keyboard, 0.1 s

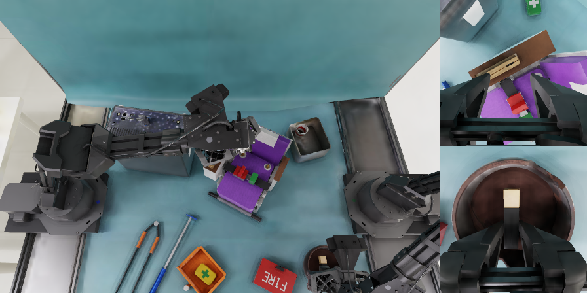R 293 827 -11, -2 97 23, 100 2 0, 16. L 3 616 291, -16 92 37, 84 -8 54, 47. Camera 860, 0 91 42, 100 0 0

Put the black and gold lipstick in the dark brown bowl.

R> z12 L> d5 f3 w26 k1 q1 l3
